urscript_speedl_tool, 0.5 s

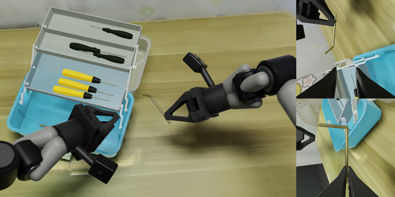R 48 755 275, -85 51 -13, 44 83 35, 3. L -76 722 250, 66 57 48, -42 82 -39, 27. Camera 879, 0 92 38, 100 0 0

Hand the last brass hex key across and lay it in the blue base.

speedl(in_tool([-0.018, -0.032, 0.018, 0.21, -0.01, 0.10]), a=5) # right
rq_move(255) # right
speedl(in_tool([0.025, -0.017, 0.019, 0.25, 0.01, 0.16]), a=5) # left
rq_move(176) # left
